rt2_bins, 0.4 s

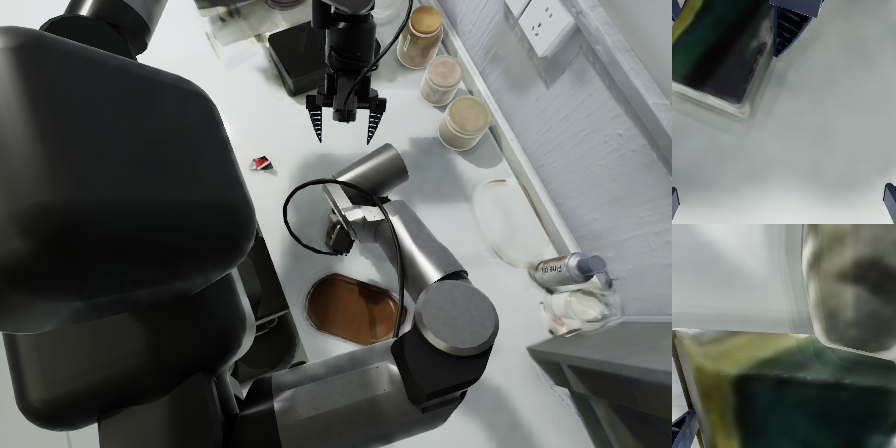R 316 44 19, 10 9 -99, -70 71 -1, 85. L 331 184 93, -25 -54 -81, -91 41 1, 97. Camera 174 -158 825, 9 23 -97, 93 -37 0

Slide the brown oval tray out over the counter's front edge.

0 116 123 127 128 128 148 143 128 128 128 128 128 128 9
